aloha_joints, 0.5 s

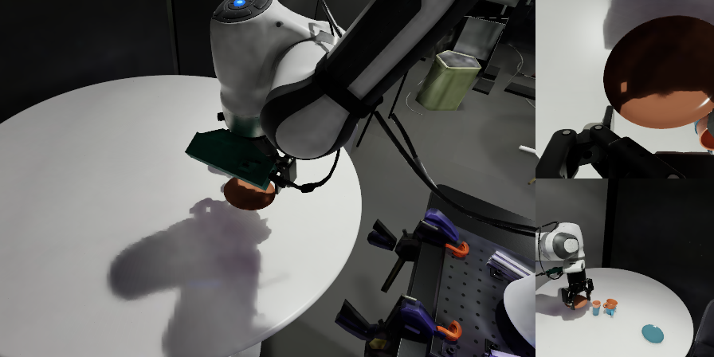R joints 19 23 -15 -128 -13 147 109, 533 2 77, -1 -23 -97, 100 -4 -1, 86. Camera 338 429 519, 28 -68 -68, -88 -46 10
[0.337, 0.394, -0.258, -2.241, -0.235, 2.569, 1.909, 0.97]

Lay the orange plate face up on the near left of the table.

[0.363, 0.437, -0.241, -2.241, -0.240, 2.612, 1.944, 0.86]
